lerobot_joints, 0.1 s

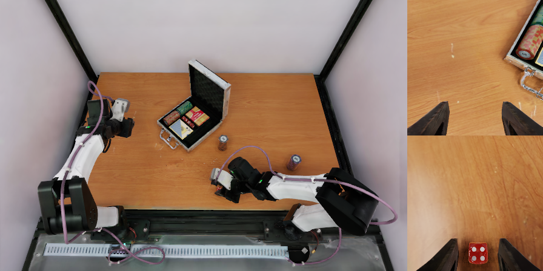R joints 52 76 22 2 -14 -18, 149 -50 23, 17 61 -77, 96 -27 0, 33. L joints 6 76 52 -23 12 15, 367 306 153, 68 -15 -72, -23 -97 -2, 46. Camera -178 1 952, 52 1 -85, 0 -100 -1
{"right_j1.pos": 52.0, "right_j2.pos": 76.3, "right_j3.pos": 21.9, "right_j4.pos": 1.6, "right_j5.pos": -13.9, "right_j6.pos": -18.2, "right_grip.pos": 38, "left_j1.pos": 6.4, "left_j2.pos": 76.2, "left_j3.pos": 51.5, "left_j4.pos": -23.3, "left_j5.pos": 12.4, "left_j6.pos": 15.0, "left_grip.pos": 52}

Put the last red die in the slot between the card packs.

{"right_j1.pos": 52.0, "right_j2.pos": 76.7, "right_j3.pos": 22.2, "right_j4.pos": 1.6, "right_j5.pos": -14.6, "right_j6.pos": -18.5, "right_grip.pos": 39, "left_j1.pos": 6.4, "left_j2.pos": 76.2, "left_j3.pos": 51.5, "left_j4.pos": -23.3, "left_j5.pos": 12.4, "left_j6.pos": 15.0, "left_grip.pos": 52}
